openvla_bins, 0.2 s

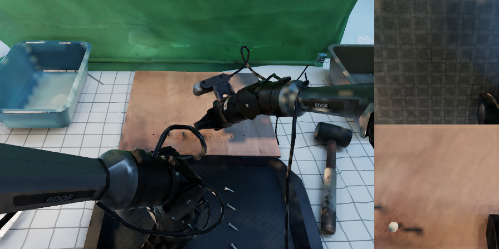R 62 -9 690, -30 17 94, 87 -36 34, 0. L -20 216 490, -1 66 75, 72 -51 47, 6. Camera 531, 3 -67 -74

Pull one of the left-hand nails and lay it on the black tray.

128 128 128 128 128 128 0 127 129 128 127 128 127 48
